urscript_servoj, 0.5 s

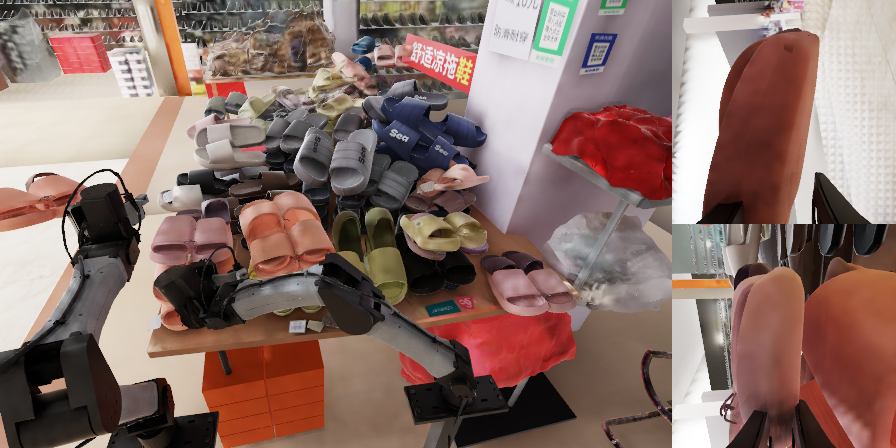R joints 75 142 120 0 70 109, 305 231 138, 99 7 -12, -12 -4 -99, 14. L joints 8 58 51 1 -38 89, 316 462 297, 68 73 -7, -8 -2 -100, 29. Camera -367 6 711, 80 -11 -58, -14 -99 0
servoj([1.3116, 2.4813, 2.0991, 0.0069, 1.2171, 1.8989]) # right
rq_move(220) # right
servoj([0.1428, 1.0121, 0.8968, 0.0224, -0.6683, 1.5556]) # left
rq_move(179) # left

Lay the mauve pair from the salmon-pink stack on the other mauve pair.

servoj([1.3150, 2.4825, 2.1314, -0.0960, 1.2327, 1.9421]) # right
rq_move(147) # right
rq_move(255) # left
